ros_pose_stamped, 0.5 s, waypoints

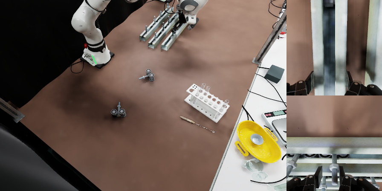R 355 -41 83, -53 -1 -85, 3 -100 0, 34. L 349 197 27, 0 0 -100, -100 -1 0, 57. Camera 843 -1145 870, -36 46 -81, 84 54 -7
right_pose: {position: {x: 0.3547, y: -0.0415, z: 0.0832}, orientation: {x: 0.962, y: 0.013, z: -0.273, w: 0.002}}
right_gripper: {position: 0.0341}
left_pose: {position: {x: 0.3487, y: 0.1973, z: 0.0266}, orientation: {x: -0.711, y: 0.703, z: 0.000, w: 0.002}}
left_gripper: {position: 0.0567}

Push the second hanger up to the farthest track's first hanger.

right_pose: {position: {x: 0.3534, y: -0.0771, z: 0.1250}, orientation: {x: 0.962, y: 0.192, z: -0.190, w: 0.036}}
right_gripper: {position: 0.0738}
left_pose: {position: {x: 0.3487, y: 0.1972, z: 0.0267}, orientation: {x: -0.711, y: 0.703, z: -0.001, w: 0.003}}
left_gripper: {position: 0.0302}
